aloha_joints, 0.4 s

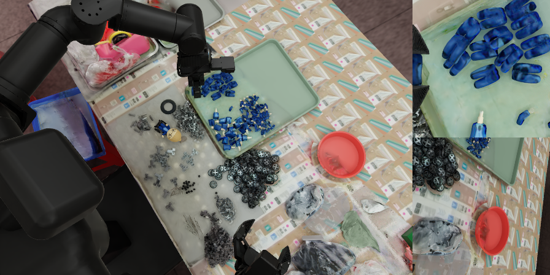R joints 25 -13 -30 -154 -3 72 41, 372 -331 223, 77 21 -60, 27 -96 0, 108. L joints 91 154 67 -64 112 66 14, 485 198 65, 0 -1 -100, -50 -86 1, 37. Camera 245 -191 1117, 15 20 -97, 81 -59 0
[1.587, 2.692, 1.177, -1.108, 1.954, 1.146, 0.244, 0.34, 0.440, -0.224, -0.530, -2.696, -0.055, 1.258, 0.717, 1.00]

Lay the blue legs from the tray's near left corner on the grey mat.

[1.568, 2.556, 1.211, -1.297, 2.126, 1.125, 0.468, 0.24, 0.440, -0.224, -0.530, -2.696, -0.055, 1.258, 0.717, 1.00]
